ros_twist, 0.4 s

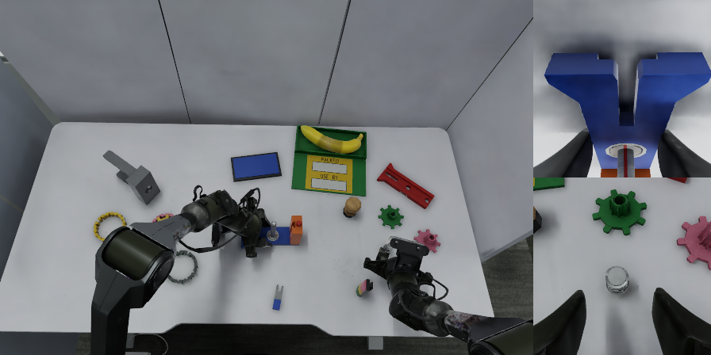R 283 -285 57, 68 -15 -72, -22 -98 0, 46. L 337 20 19, 3 -52 -86, 100 4 1, 46. Camera 17 27 952, 46 0 -89, 3 -100 2

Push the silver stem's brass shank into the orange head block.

right_twist: {linear: {x: 0.026, y: -0.004, z: -0.025}, angular: {x: -0.02, y: 0.00, z: -0.03}}
right_gripper: {position: 0.044}
left_twist: {linear: {x: 0.001, y: 0.000, z: 0.000}, angular: {x: 0.00, y: 0.00, z: 0.00}}
left_gripper: {position: 0.000}
